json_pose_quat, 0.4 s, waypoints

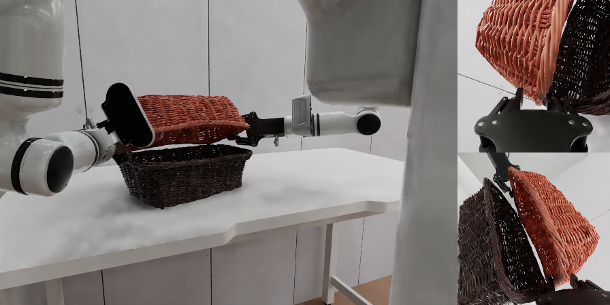R 438 38 138, 62 78 -11, 43 -22 88, 32. L 362 322 140, 94 -35 -7, -21 -39 -90, 30. Camera -298 367 235, 90 -39 -19, -39 -92 0
{"right": {"position": [0.438, 0.038, 0.138], "rotation": [0.061, 0.409, 0.621, 0.666], "gripper": 0.032}, "left": {"position": [0.362, 0.322, 0.140], "rotation": [0.256, -0.541, 0.492, -0.633], "gripper": 0.030}}

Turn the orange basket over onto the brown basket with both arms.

{"right": {"position": [0.436, 0.035, 0.134], "rotation": [0.120, 0.322, 0.685, 0.643], "gripper": 0.029}, "left": {"position": [0.358, 0.318, 0.136], "rotation": [0.297, -0.477, 0.580, -0.591], "gripper": 0.029}}
